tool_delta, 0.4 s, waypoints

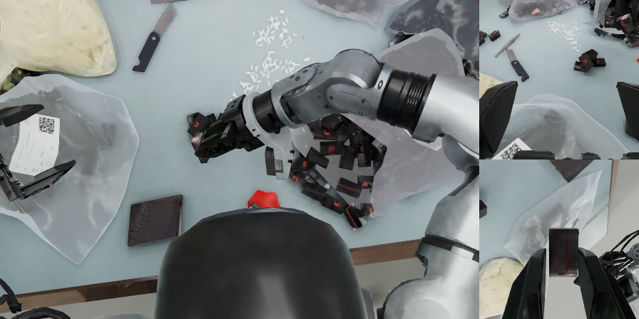R -49 570 115, -76 61 -24, -27 -62 -74, 22. L -246 539 118, 80 34 50, 52 3 -85, 82. Camera 698, 0 99 16, 100 0 0

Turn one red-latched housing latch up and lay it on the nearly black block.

R500501496488493504487 L506516521490510509500
